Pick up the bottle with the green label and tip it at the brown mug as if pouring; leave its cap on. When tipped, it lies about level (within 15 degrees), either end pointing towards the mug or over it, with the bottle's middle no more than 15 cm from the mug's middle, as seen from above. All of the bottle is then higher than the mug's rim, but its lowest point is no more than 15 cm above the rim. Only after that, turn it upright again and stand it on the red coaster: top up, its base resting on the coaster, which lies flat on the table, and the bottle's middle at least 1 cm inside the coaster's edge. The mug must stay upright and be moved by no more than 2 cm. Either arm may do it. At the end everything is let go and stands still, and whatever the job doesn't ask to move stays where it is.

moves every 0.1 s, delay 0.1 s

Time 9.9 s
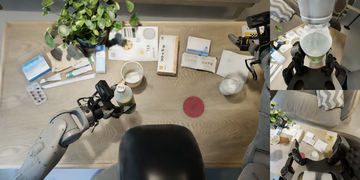C580 R590786354475558578596503529121e602796242 L495812302583527548555473421069e400790204

L521495512484495490490
L520495510484495490490
L518496510484495490490
L517496508484495490490
L515497508484495490490
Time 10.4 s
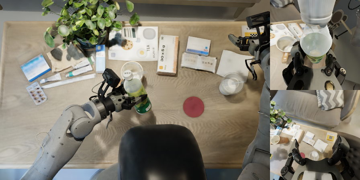C580 R590786354475558578596503529121e602796242 L504811307583527549554442440069e410798208

L515496507484495490490
L513497506484495490490
L512497505484495490490
L510498506484495490490
L510497506484495490490e523509499
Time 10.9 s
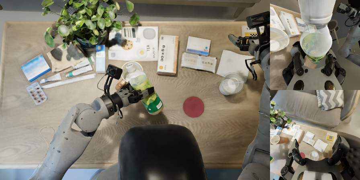C580 R590786354475558578596503529121e602796242 L510810310583526548546418466069e419802210

L509497506484495490490e524509498
L508497505484494489490
L506499504484494490490
L507499503484495490490
L506498503484495490490
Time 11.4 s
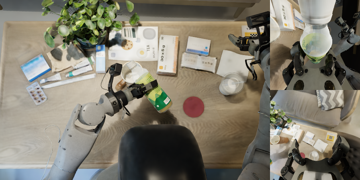C580 R590786354475558578596503529121e602796242 L513809312583526549533406493069e428805210

L505499503483495490490
L505499503486496492490
L505499502489496493490
L503498501494498496490
hold
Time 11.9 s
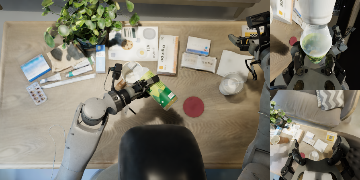C580 R590786354475558578596503529121e602796242 L516809313583526549519404518069e436807209

hold
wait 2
L503500500504501502490
L505500499508502505490
L510501497512503508490
L514501496515504509490
